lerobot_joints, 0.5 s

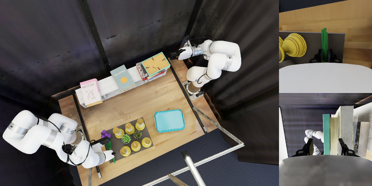R joints -120 -18 -5 15 66 103 -60, 251 -408 263, 16 99 0, 0 0 -100, 51. L joints -48 -35 -5 19 16 40 -150, -242 304 169, -5 -32 -95, 5 94 -32, 14. Camera -294 112 1481, 29 -13 -95, -41 -91 0
{"right_j1.pos": -119.8, "right_j2.pos": -17.8, "right_j3.pos": -4.7, "right_j4.pos": 15.3, "right_j5.pos": 66.4, "right_j6.pos": 103.5, "right_j7.pos": -59.9, "right_grip.pos": 57, "left_j1.pos": -48.0, "left_j2.pos": -34.6, "left_j3.pos": -5.1, "left_j4.pos": 18.9, "left_j5.pos": 16.3, "left_j6.pos": 39.8, "left_j7.pos": -150.1, "left_grip.pos": 16}

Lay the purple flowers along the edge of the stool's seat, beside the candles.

{"right_j1.pos": -119.8, "right_j2.pos": -17.8, "right_j3.pos": -4.7, "right_j4.pos": 15.3, "right_j5.pos": 66.4, "right_j6.pos": 103.5, "right_j7.pos": -59.9, "right_grip.pos": 58, "left_j1.pos": -47.8, "left_j2.pos": -34.1, "left_j3.pos": -5.2, "left_j4.pos": 18.3, "left_j5.pos": 16.6, "left_j6.pos": 38.8, "left_j7.pos": -150.4, "left_grip.pos": 0}
